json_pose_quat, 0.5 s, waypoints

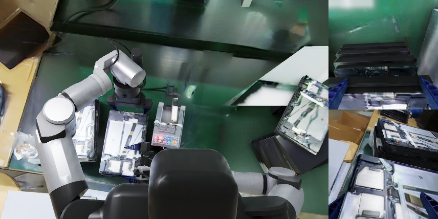R 199 170 138, 19 94 -28, 94 -10 31, 103. L 400 157 127, -15 2 -99, -10 -99 0, 103. Camera 45 24 1242, 31 0 -95, 1 -100 0
{"right": {"position": [0.199, 0.170, 0.138], "rotation": [0.296, -0.529, -0.601, -0.521], "gripper": 0.103}, "left": {"position": [0.400, 0.157, 0.127], "rotation": [0.005, -0.996, 0.050, 0.078], "gripper": 0.103}}

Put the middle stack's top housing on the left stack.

{"right": {"position": [0.209, 0.160, 0.198], "rotation": [0.282, -0.532, -0.599, -0.528]}, "left": {"position": [0.390, 0.167, 0.187], "rotation": [0.003, -0.996, 0.008, 0.091]}}
